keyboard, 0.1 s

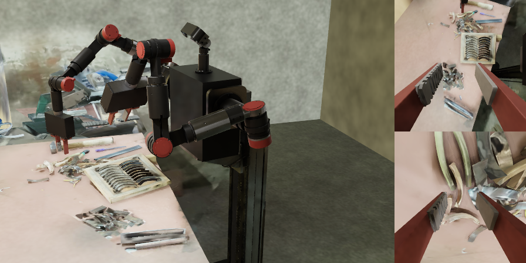R -569 744 1812, 1 100 0, 77 -1 -63, 40. L -252 465 1393, -36 82 44, 78 0 63, 44. Base. Head -9 49. Camera 814, 0 34 94, 100 0 0

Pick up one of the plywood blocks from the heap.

L> x2
